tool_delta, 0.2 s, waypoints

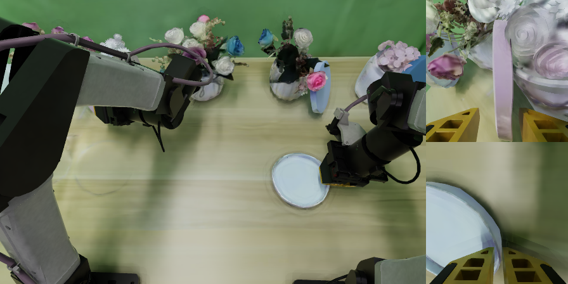R 223 558 216, -26 97 -3, 97 26 -4, 5. L -226 510 374, -80 41 45, 61 50 62, 33. Camera 575, -1 88 47, 100 1 0

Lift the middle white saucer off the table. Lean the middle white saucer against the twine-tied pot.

R507487476512503499495 L517502470498501497501
